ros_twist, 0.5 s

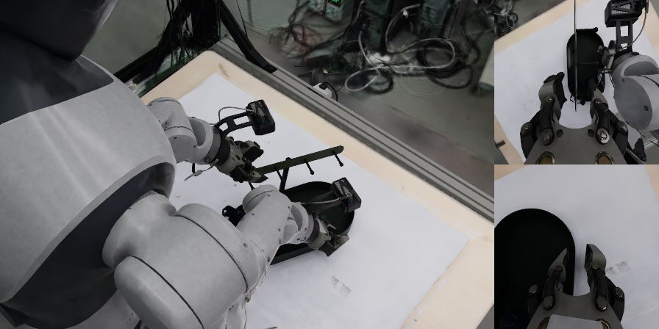R 459 -172 32, 61 -29 -74, -40 -92 2, 30. L 388 -2 199, 59 -32 -74, -47 -88 1, 40. Camera -183 -491 1186, 45 41 -79, 67 -74 0

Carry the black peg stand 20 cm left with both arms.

right_twist: {linear: {x: -0.058, y: 0.027, z: -0.002}, angular: {x: 0.01, y: 0.00, z: -0.08}}
right_gripper: {position: 0.026}
left_twist: {linear: {x: 0.019, y: -0.011, z: -0.025}, angular: {x: 0.00, y: 0.00, z: 0.00}}
left_gripper: {position: 0.035}
